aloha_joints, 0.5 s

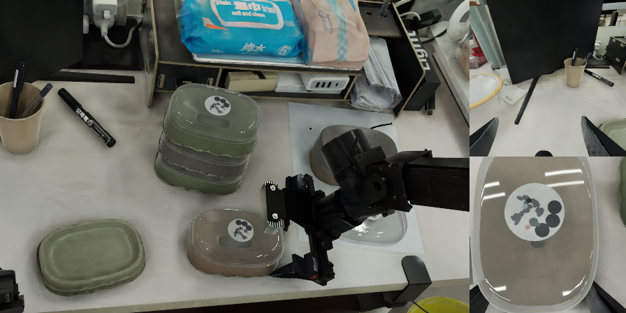R joints 19 103 55 -24 -27 -59, 308 -110 14, 8 51 -86, 99 -13 2, 87. L joints 1 2 1 -5 -6 2, 244 328 142, 98 12 -13, 12 -99 -4, 88. Camera -105 192 772, 59 -27 -76, -17 -96 21
[0.013, 0.027, 0.016, -0.084, -0.109, 0.040, 1.00, 0.336, 1.791, 0.960, -0.423, -0.463, -1.025, 0.99]

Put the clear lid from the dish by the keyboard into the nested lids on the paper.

[0.013, 0.027, 0.016, -0.084, -0.109, 0.040, 1.00, 0.335, 1.755, 0.982, -0.492, -0.462, -1.027, 1.00]
